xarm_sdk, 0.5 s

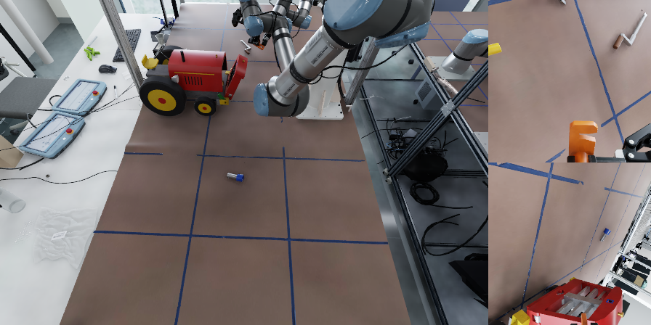R 312 -194 247, 39 82 -42, -29 54 79, 15. L 350 -166 269, -18 -38 -91, -37 -83 42, 15. Camera 375 1114 1009, 2 -56 -83, -100 -3 0
right.set_servo_cartesian([312.0, -194.3, 246.7, 117.9, 26.3, 168.1])
right.set_gripper_position(147)
left.set_servo_cartesian([349.9, -166.5, 269.1, 155.0, 0.5, -24.6])
left.set_gripper_position(146)

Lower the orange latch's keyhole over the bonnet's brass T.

right.set_servo_cartesian([316.6, -204.8, 270.9, 113.9, -2.2, 144.4])
right.set_gripper_position(141)
left.set_servo_cartesian([374.3, -144.8, 311.6, 165.9, -2.3, -36.9])
left.set_gripper_position(3)
